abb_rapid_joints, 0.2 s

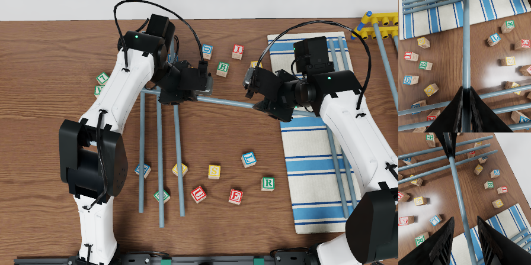R joints 10 97 79 -48 -26 -59, 379 -117 186, 30 48 -82, 93 -33 15, 40. L joints -17 124 110 -68 32 82, 408 42 150, -3 -54 -84, -99 15 -6, 12. Camera 17 31 925, 35 0 -94, -1 -100 0
T_ROB_R: MoveAbsJ [9.6,97.2,79.0,-48.1,-26.3,-59.0], vmax, fine, tool0;
T_ROB_R: g_MoveTo 39.5;
T_ROB_L: MoveAbsJ [-17.0,123.8,109.9,-68.1,31.7,81.5], vmax, fine, tool0;
T_ROB_L: g_MoveTo 12.0;

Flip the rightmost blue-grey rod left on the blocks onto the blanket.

T_ROB_R: MoveAbsJ [11.1,96.7,75.3,-43.1,-27.3,-64.7], vmax, fine, tool0;
T_ROB_R: g_MoveTo 40.3;
T_ROB_L: MoveAbsJ [-16.2,126.5,113.7,-70.6,35.6,87.5], vmax, fine, tool0;
T_ROB_L: g_MoveTo 0.0;
